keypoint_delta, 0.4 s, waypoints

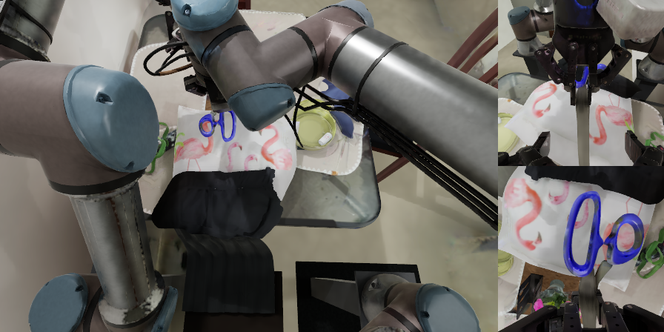R -72 473 386, -6 94 33, -98 0 -20, 22. L -97 444 463, 15 76 -63, -97 0 -24, 88. Camera 760, 0 92 39, 100 0 0

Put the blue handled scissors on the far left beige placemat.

R499499500478500496520500505 L506533473501499501501499501
